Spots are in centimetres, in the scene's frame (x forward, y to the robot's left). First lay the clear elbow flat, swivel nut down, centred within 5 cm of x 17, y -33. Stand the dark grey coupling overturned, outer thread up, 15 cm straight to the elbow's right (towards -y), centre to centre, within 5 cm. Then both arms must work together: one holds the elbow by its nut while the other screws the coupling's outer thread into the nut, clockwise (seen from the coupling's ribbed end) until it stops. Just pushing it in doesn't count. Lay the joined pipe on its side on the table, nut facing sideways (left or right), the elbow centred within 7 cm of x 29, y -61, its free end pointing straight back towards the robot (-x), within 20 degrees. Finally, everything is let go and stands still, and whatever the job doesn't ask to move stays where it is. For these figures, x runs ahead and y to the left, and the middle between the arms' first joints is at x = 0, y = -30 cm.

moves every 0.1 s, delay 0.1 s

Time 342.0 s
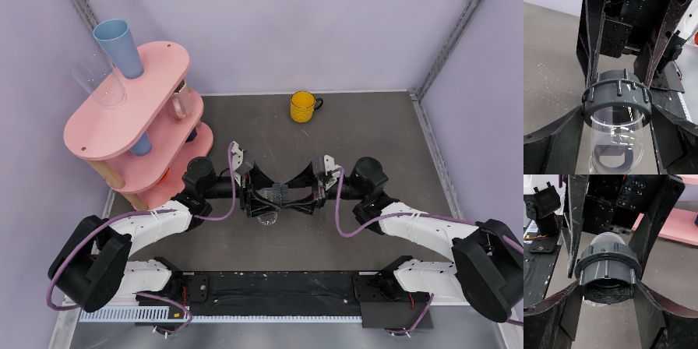C561 R510666326400497500500500600051 L508665326600500501501469405068

L500498499
R501500499497501500490 L500498499
R501501499497501500490 L500498499
R501500499497501500539 L500498499
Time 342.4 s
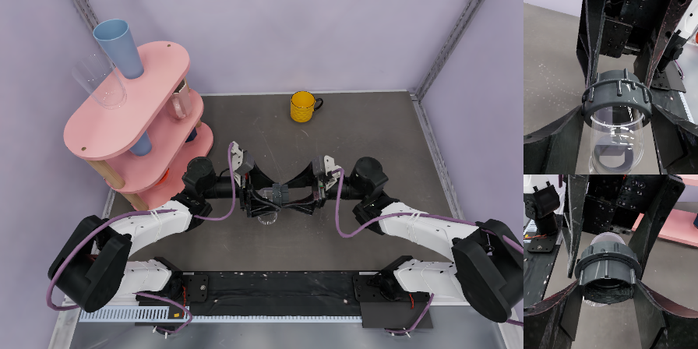C561 R510666326400497500500499600051 L508665326600500501501470405068

R501500499497501500539 L500498499
R501501499497501500536 L500498499
R501501498498500500505 L500501498497500500490
R501501498 L500503497494501501490
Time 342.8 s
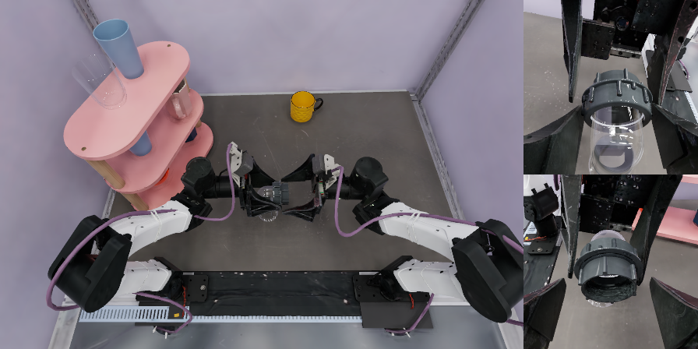C561 R510666327400497501501501600088 L508664326600498501500476403068

R501501498 L500503497494501501490
R501501498 L500504497494501501490
R501501498 L500504497495500501490
R501501498 L500504498496500501490
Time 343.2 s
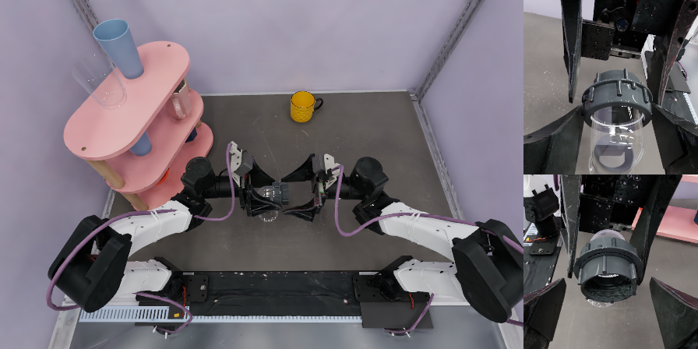C561 R510666327400497502502502600088 L508664326600498501500474403068

R516502498 L499504498
R531502499 L499504499
R529502499 L499503499
R518506500500507499500 L499501506495494499490
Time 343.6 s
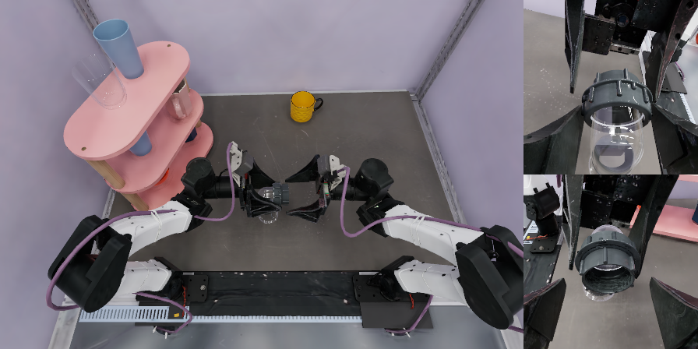C561 R514666327400496503503501600088 L508664326600498501500472404068

R504515496497513499500 L499500513492489498490
R501523498496521499500 L500498519489484496490
R500524504496527499500 L500493524489480495490
R501522512496531499500 L501491526489478494490
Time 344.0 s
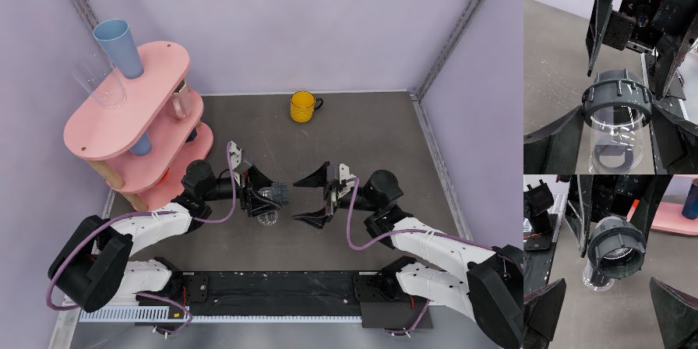C561 R517669324401495512512501599088 L508666327600499509508463407068

R502520517497534499500 L500490527488478494490
R503519520497536499500 L499489527488477493490
R504518522497537499500 L498487528489477493490
R498516529498535499500 L498487528489476493490
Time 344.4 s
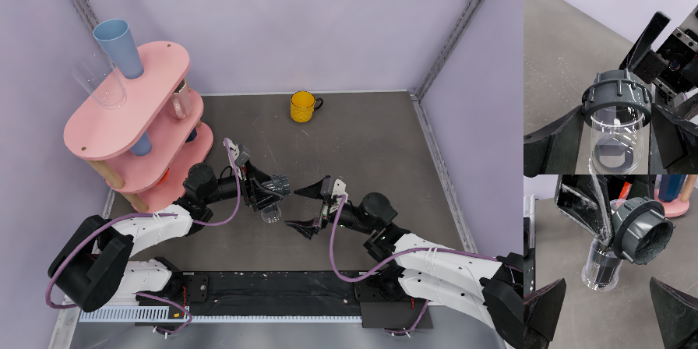C561 R515675322406497535535503594088 L508666333596499528524450417068

R493514535500532500500 L497485527490476493490
R488509539500525501500 L497486524491479494490
R486499537502518502500 L496486520494483495490
R485478533506511507500 L497486517496487495490
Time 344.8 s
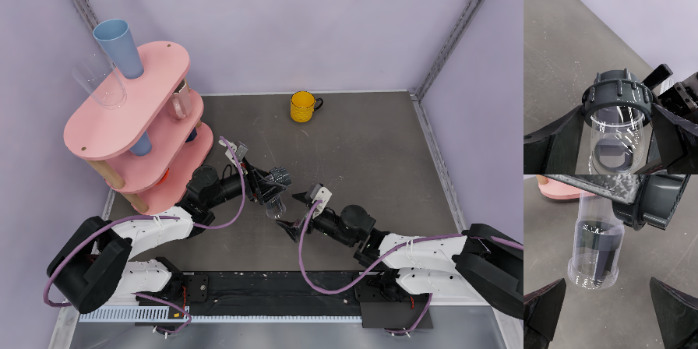C561 R512687327417508556556504583088 L509666339589501546537440429068

R482466527508507510500 L498484514499490495490
R482468523507505510500 L500485509500494496490
R485475519506503507500 L501484508501495496490
R487484515504502505500 L500483509502495496490
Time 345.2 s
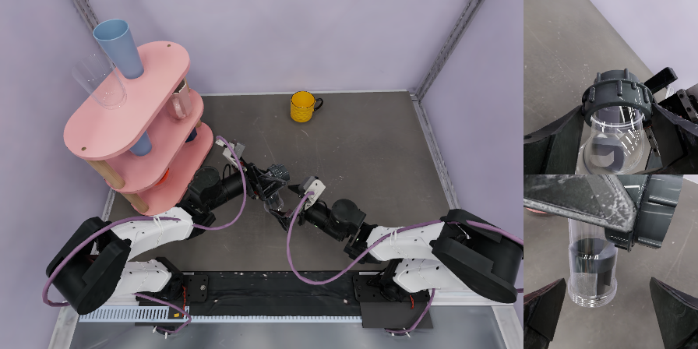C561 R508683333421503561561503579088 L508667341584503553542435436068

R488488513503501503500 L501482508502496496490
R488489513502501503500 L501481508503496496490
R488488513502501503500 L502480508503496496490
R490489511502501503500 L502480507504497496490
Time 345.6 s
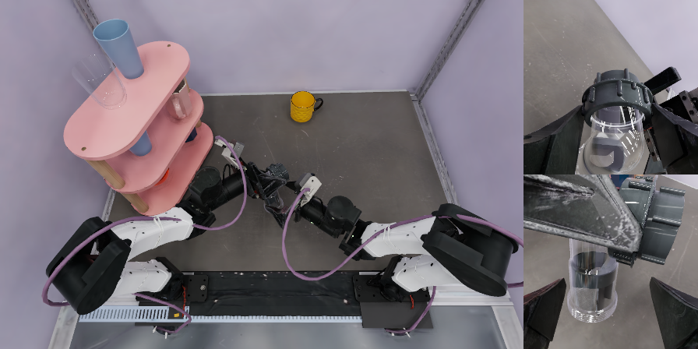C561 R505682335421502561561503579088 L508667342583504556544434440068

R492491509502501503500 L502479506504498496490
R494492508502501503500 L502478506505498496490
R495491508502501503500 L502478506505499496490
R495490507502501503500 L502478506505499496490
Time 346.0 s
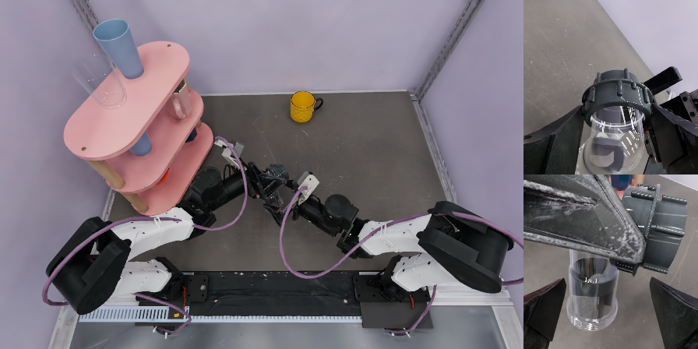C561 R504682336421502561561503579088 L508668343582505557545433441068

R495490507502501503500 L502479505505499496490
R496491506502501503500 L501483503504499497490
R498495504 L500489502503499498490
R500498502 L500494501
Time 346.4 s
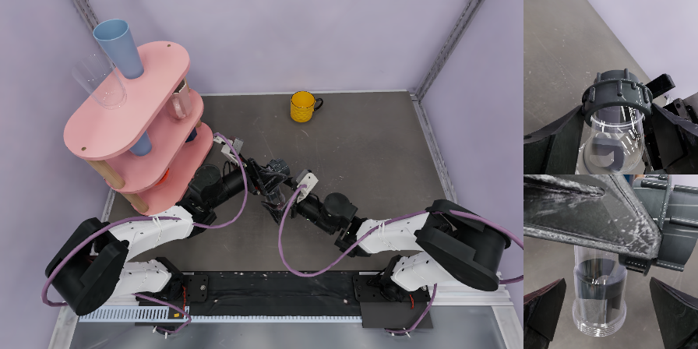C561 R503680337421499561561503579088 L508663344581501558544434440068

L501497500
hold
hold
hold
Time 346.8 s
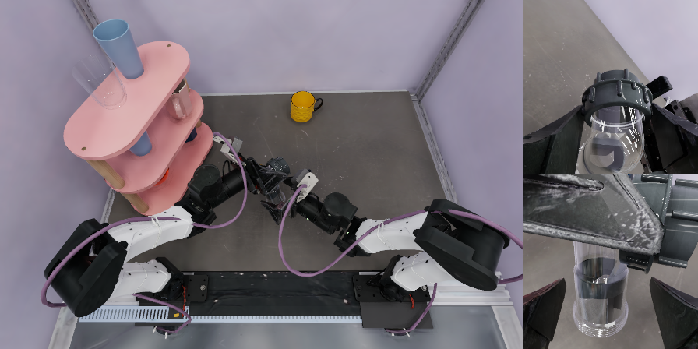C561 R503679338421498562561504579088 L508662344581501558544434439068

hold
hold
hold
hold
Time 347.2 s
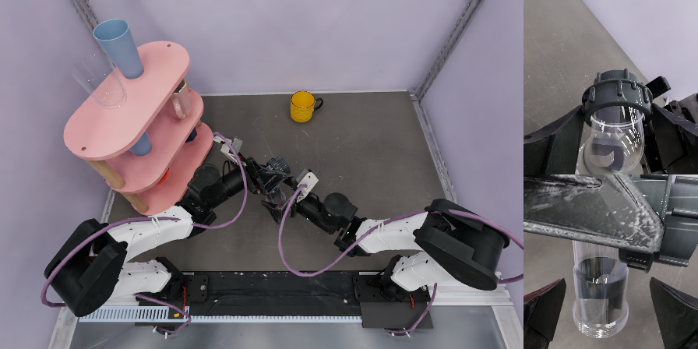C561 R503679338421498562562504579088 L508662344581500558544434439068

hold
R500500500500500499460
R500500500500500499460
R500500500500500499460
